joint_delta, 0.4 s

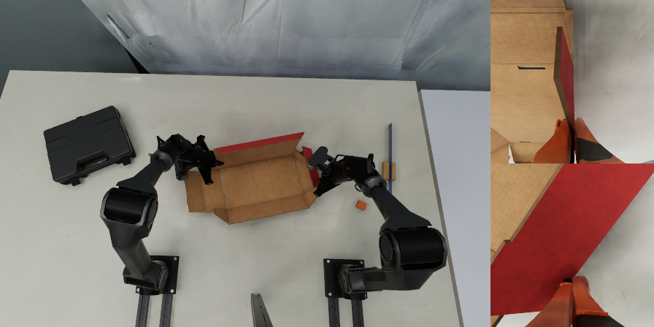R joints 4 99 -50 13 39 -51, 305 -235 58, 11 14 -98, 74 -67 -2, 0. L joints -8 114 -65 -51 47 -76, 351 114 66, 13 -59 -80, 97 23 -2, 3. Camera 60 22 971, 31 0 -95, 2 -100 0

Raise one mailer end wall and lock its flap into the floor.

R469486483514536469500 L500500500500500500497
